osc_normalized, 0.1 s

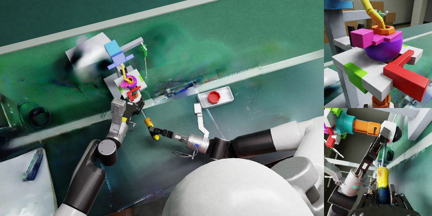R 372 -46 105, 76 65 -2, 11 -16 -98, 27. L 518 -43 121, 63 -70 -33, -74 -67 0, 52. Camera 153 50 1059, 28 -17 -95, -52 -86 0

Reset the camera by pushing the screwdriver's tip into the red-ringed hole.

[0.009, -0.002, -0.003, 0.000, 0.000, 0.000, 1.00, 0.002, 0.003, 0.000, 0.000, 0.000, 0.000, 0.69]
